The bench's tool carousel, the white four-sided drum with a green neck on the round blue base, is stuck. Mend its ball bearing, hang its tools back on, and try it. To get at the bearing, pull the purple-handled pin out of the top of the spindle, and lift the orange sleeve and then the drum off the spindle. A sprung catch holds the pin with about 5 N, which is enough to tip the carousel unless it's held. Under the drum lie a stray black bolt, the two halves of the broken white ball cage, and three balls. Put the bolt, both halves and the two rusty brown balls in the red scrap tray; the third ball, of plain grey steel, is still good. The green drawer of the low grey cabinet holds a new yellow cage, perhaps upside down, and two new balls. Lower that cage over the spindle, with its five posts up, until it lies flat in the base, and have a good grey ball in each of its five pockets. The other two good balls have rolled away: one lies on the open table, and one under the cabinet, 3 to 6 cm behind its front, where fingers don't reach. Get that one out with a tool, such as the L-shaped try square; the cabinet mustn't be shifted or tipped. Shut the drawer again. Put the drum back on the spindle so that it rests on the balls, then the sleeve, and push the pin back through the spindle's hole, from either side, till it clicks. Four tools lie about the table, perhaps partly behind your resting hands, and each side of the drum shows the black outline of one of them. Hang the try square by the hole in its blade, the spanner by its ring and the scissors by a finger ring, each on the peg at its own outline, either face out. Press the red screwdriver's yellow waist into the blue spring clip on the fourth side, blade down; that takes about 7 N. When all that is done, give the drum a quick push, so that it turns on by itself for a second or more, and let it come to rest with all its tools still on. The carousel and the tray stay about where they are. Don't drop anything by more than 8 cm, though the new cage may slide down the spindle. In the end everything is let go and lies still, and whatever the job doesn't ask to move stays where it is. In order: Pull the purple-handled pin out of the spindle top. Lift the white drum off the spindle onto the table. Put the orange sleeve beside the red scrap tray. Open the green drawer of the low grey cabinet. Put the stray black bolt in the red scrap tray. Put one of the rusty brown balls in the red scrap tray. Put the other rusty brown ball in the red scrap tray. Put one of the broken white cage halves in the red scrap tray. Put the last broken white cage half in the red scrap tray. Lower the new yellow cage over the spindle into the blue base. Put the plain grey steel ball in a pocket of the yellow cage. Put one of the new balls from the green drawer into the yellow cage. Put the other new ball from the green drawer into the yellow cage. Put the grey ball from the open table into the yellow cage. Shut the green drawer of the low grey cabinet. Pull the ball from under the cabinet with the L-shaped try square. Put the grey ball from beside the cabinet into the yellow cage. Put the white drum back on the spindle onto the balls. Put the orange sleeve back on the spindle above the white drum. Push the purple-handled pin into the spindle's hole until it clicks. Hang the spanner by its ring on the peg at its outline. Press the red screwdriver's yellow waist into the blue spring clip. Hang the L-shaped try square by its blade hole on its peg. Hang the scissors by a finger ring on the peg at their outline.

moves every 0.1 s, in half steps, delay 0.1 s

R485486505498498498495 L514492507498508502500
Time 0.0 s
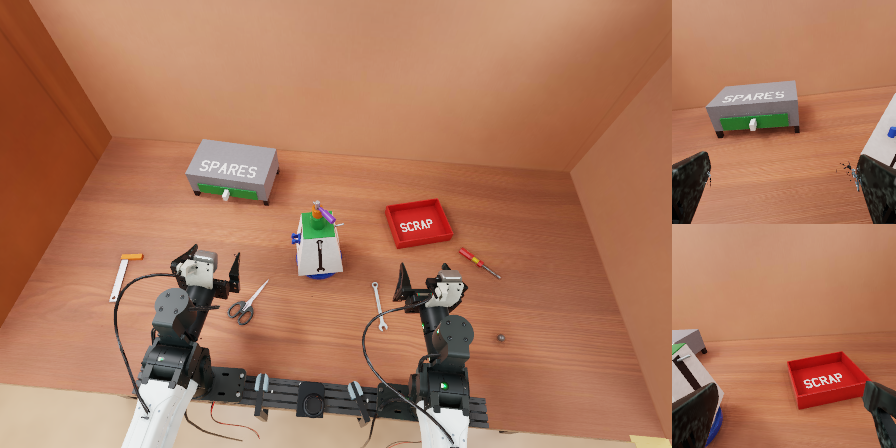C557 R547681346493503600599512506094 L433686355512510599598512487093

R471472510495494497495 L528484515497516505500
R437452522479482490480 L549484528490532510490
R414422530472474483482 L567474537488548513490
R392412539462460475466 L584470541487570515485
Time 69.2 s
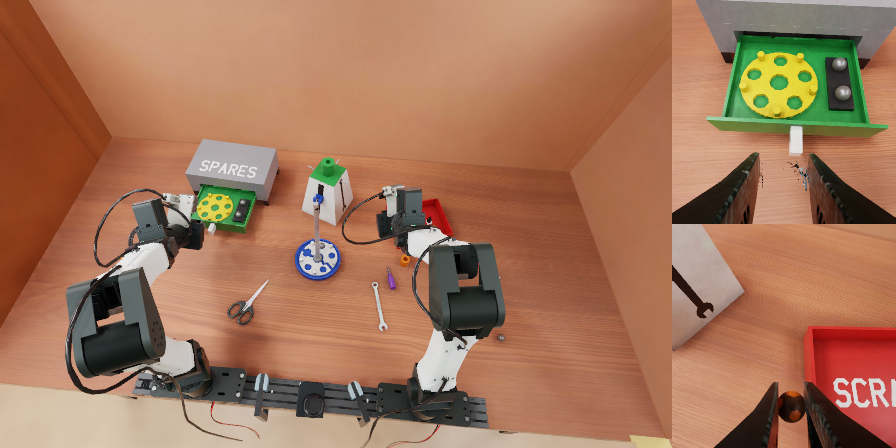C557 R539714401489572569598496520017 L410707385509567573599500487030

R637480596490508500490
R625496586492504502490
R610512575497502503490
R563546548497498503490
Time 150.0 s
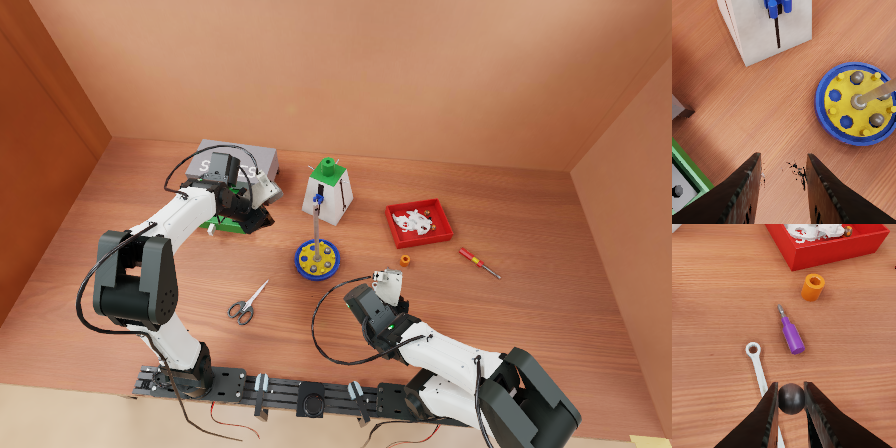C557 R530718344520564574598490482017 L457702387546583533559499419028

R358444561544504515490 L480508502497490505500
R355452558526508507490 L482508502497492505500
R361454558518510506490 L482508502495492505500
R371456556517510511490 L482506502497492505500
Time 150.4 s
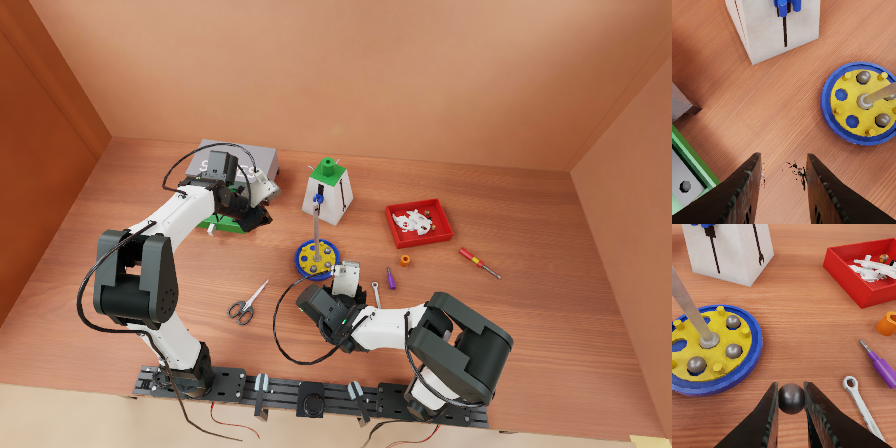C557 R505714353515553584599496485017 L456702388545583533560500420028

R405462545514510509490 L486506501497492503500
R430468535514508507490 L492504502498494502500
R449472527512508508490 L496502499
R452474526511506506490
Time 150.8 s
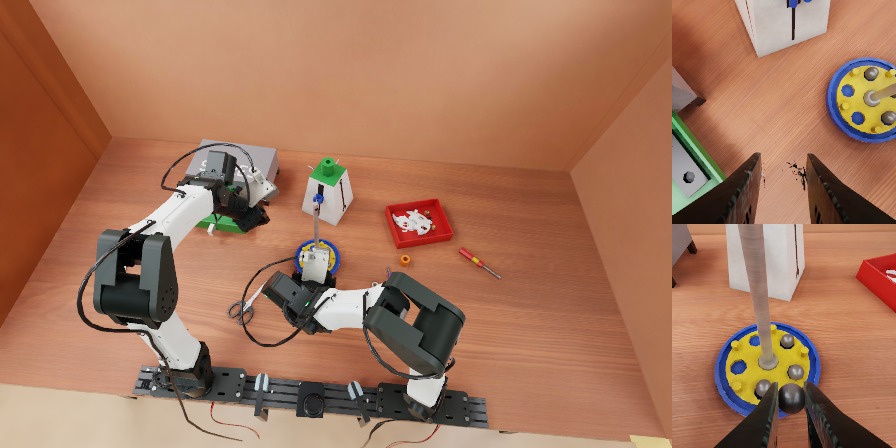C557 R490713360516551585599498483017 L454702388542584534563500422028

R453478528509506506490
R456480532507504505490
R460482535507504505490
R464484540509504504490
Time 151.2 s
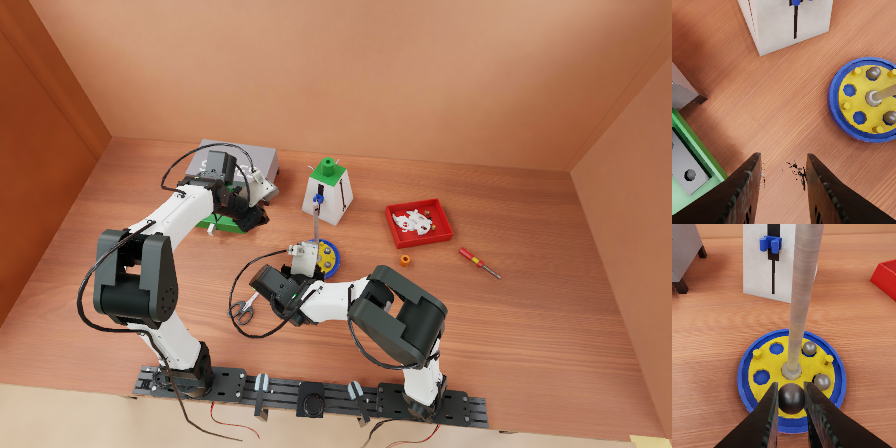C557 R483712364515550585598499483017 L454702388542584534563500423028

R473492545507502503490
R482496549507502503490
R489502545506502501490
R489508543504502499490
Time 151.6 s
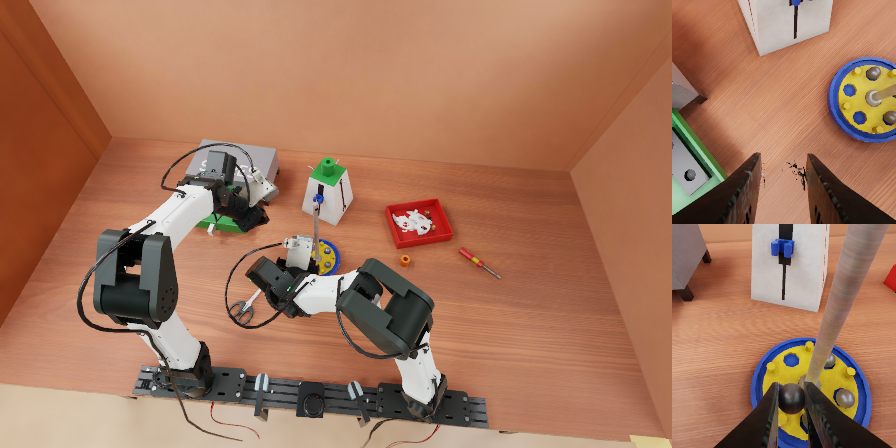C557 R481714369516550585598500482017 L454702388542584534563500423028

R491518535
R492524528503502497490
R494526518
R496528511
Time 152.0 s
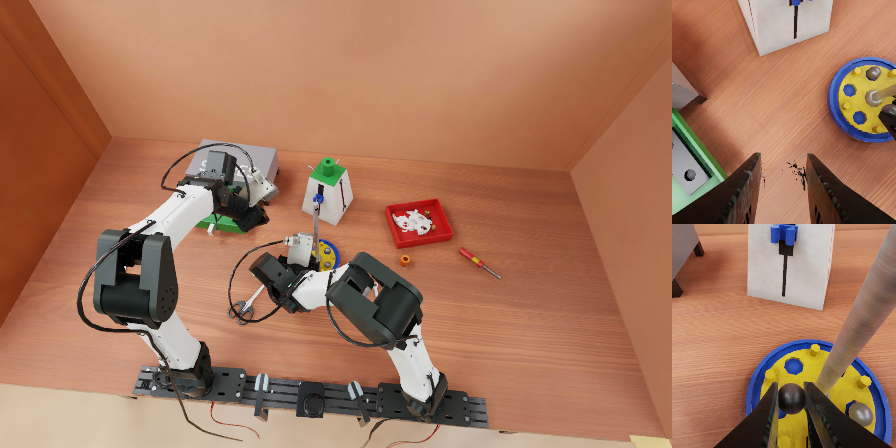C557 R481720373517550585598498481017 L454702388542584534563500423028

R496512509
R501504506
R503498503
R503498503
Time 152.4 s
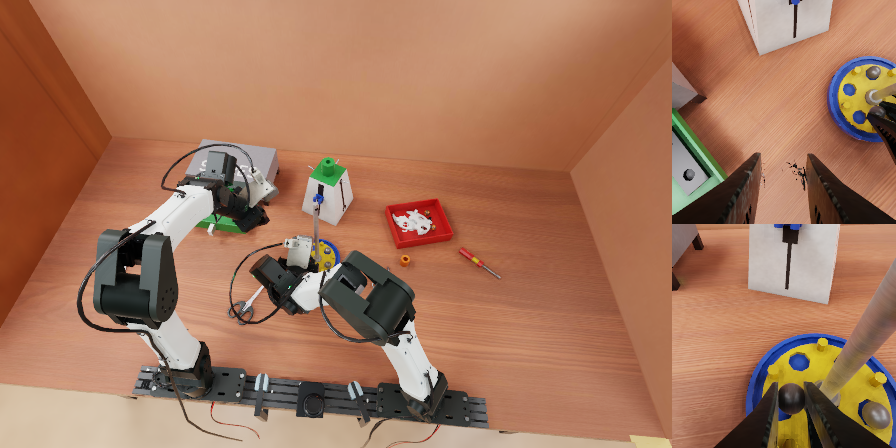C557 R480723374517550585598499482017 L454703388542585533563499423028

R503498503
R503498503
R503498503
R503498503
R503496503
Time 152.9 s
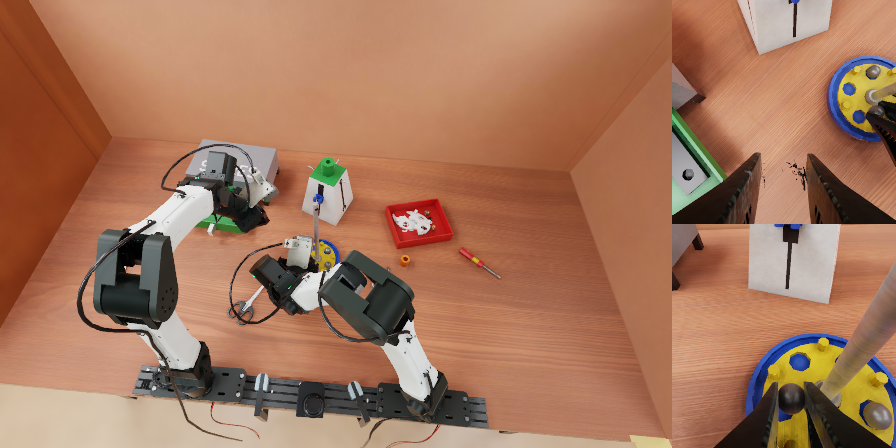C557 R480724374517549585598499482017 L454703388542585533563499423028

R503494503
R500494502
R500496502
R498496500
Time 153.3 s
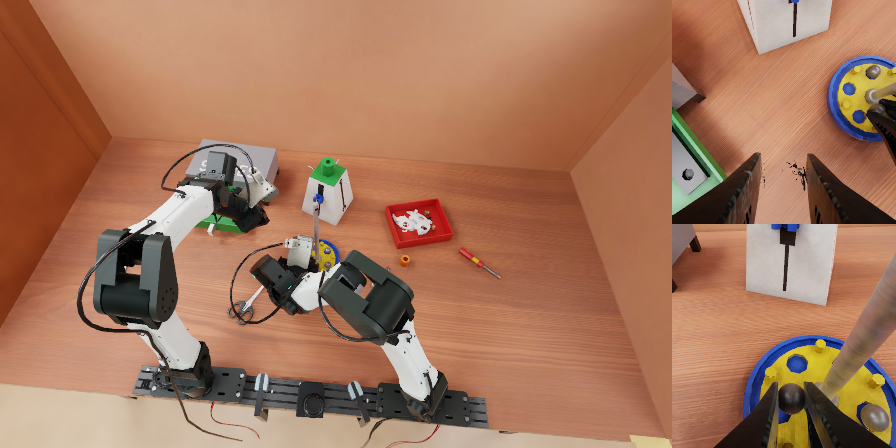C557 R481723374518549586598498481017 L454703388542585533563499423028

hold
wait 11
R487510499
R479522498502500500490
R485534499
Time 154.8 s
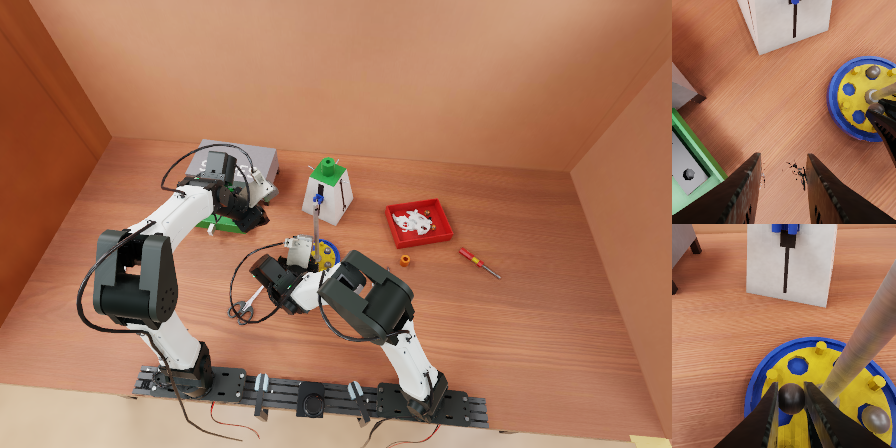C557 R480723375518548586598498480017 L454703388542585533563500423028

R493540497498500500490
R498524498
R496512499
R496508499
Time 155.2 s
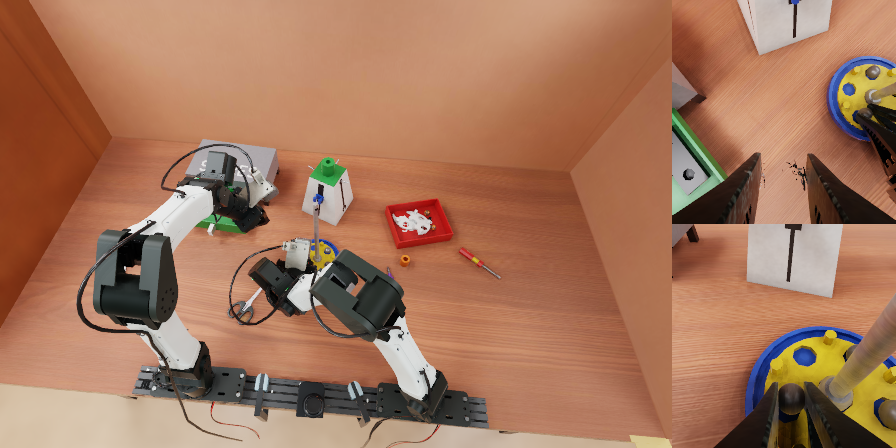C557 R479727375519548586598497480017 L454703388542585533563500423028

R496508499
R496508499
R496508499
R498508498
R498504498
R498504498
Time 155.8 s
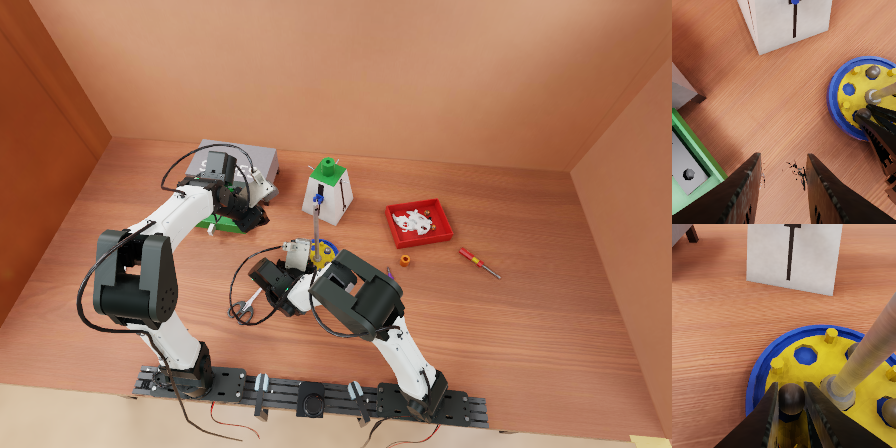C557 R479728375519548586598498480017 L454703388542585534563500423028

hold
hold
hold
hold
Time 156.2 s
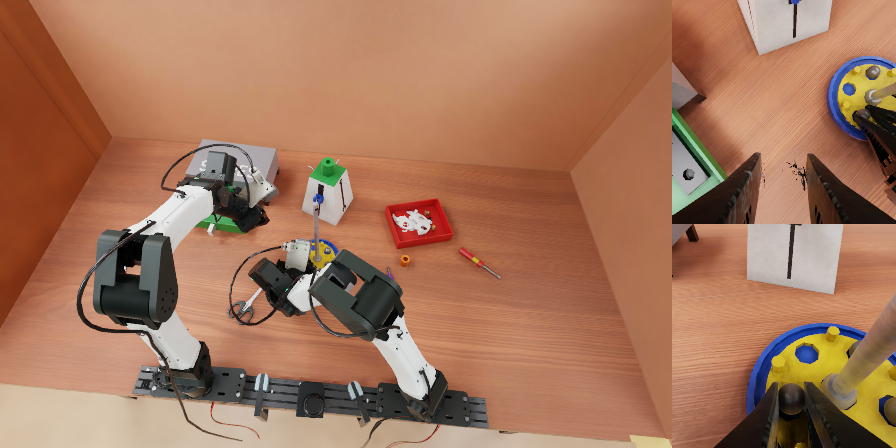C557 R479728375518549586598498480017 L454703388542585533563500423028

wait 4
L470516482502486498492
L441532463503472497492
L401552456507440494483
L378564465510418492486
L367588473506404489489
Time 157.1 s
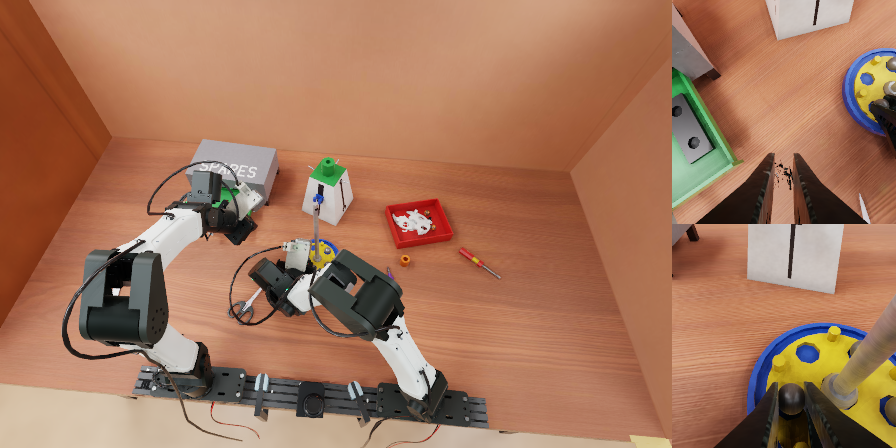C557 R479728375518549586598498480017 L445707384538579548575504434007

L367610479499400486500
L394602490493420487500
L418588497490438490500
L451548529492462493500
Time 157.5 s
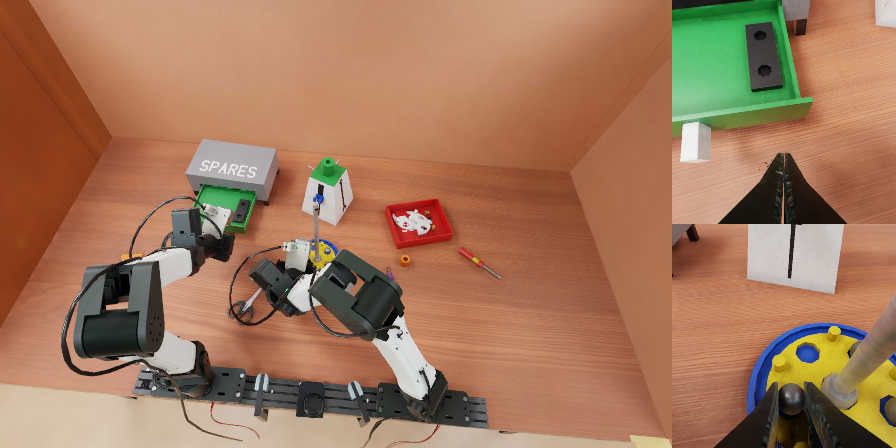C557 R479728375518549586598498480017 L427719383519572567596501471000

L475516554498478498500
L488500580500486502500
L495490601503490503500
L501498600501492504500
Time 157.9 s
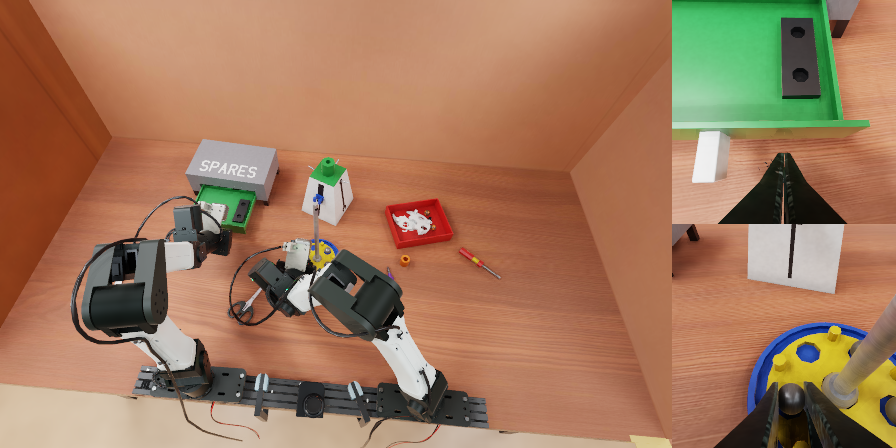C557 R479728375518549586598498480017 L424723390514572567598498481000

L503504600499492504500
L503504600499492504500
L503504602499492504500
L501504590499492504500
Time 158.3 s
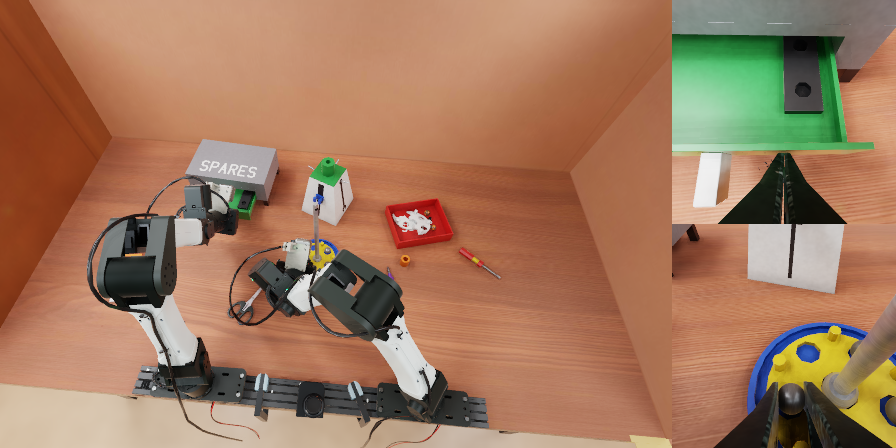C557 R479728375518549586598498480017 L426722405514573567598498482000

L499506582501494504500
L496506568501494504500
L494506560501494506500
L492506551499492506500
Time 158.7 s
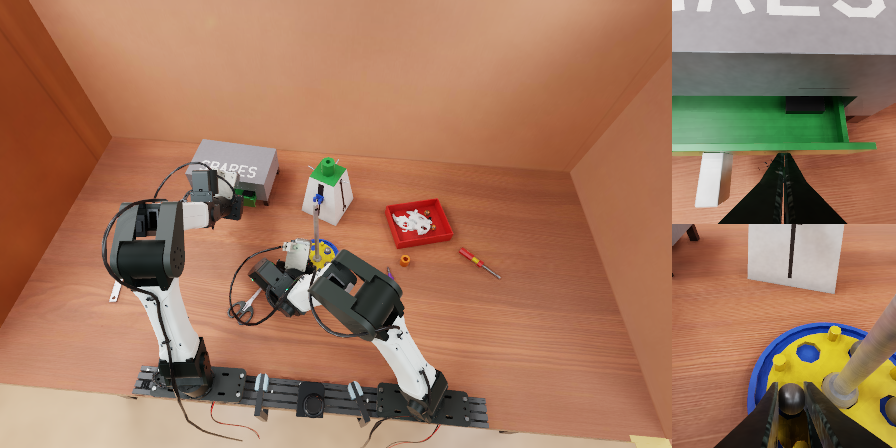C557 R479728375518549586598498480017 L428722416514573567598498482000

L492506549499492506500
L491506537501494506500
L492506528501494506500
L490506521501494506500
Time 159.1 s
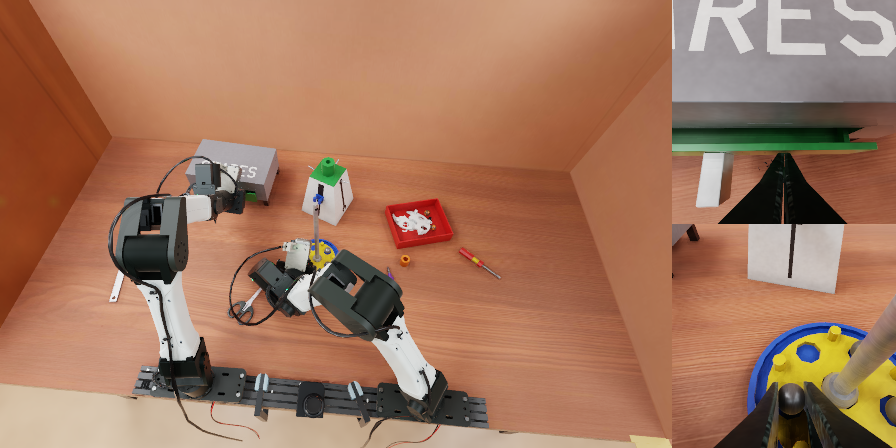C557 R479728375518549586598498480017 L428722420514573567598498482000

L490506521501494506500
L490506521501494506500
L490506521501494504500
L491506516501494504500
L494504509
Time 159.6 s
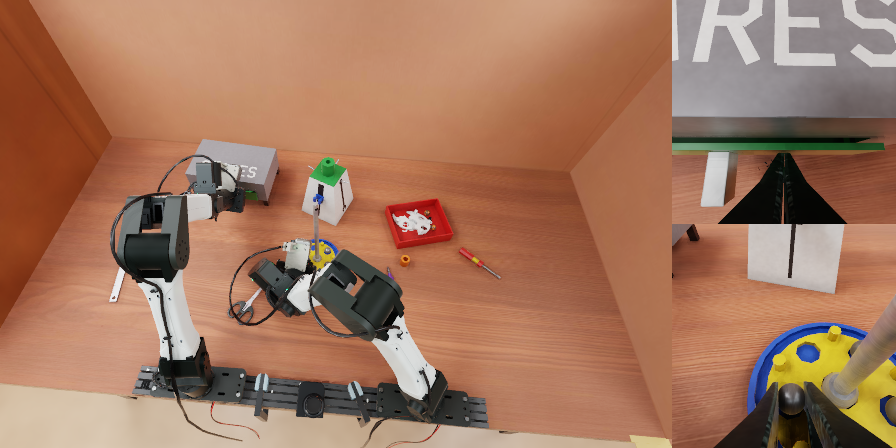C557 R479728375518549586598498480017 L428723422512573568599499483000

L497502505
hold
hold
hold
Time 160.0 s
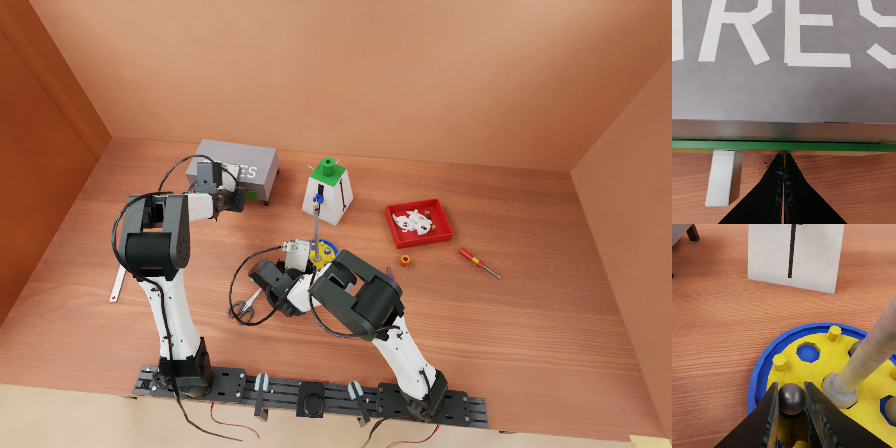C557 R479728375518549586598498480017 L427724422511573567599500485000

R500500500500500498514 L496494480
R500500500500500498511 L492488455500502500500
R498474500502500502507 L491486440500494492514
R497448503503500503500 L492480432503488483506
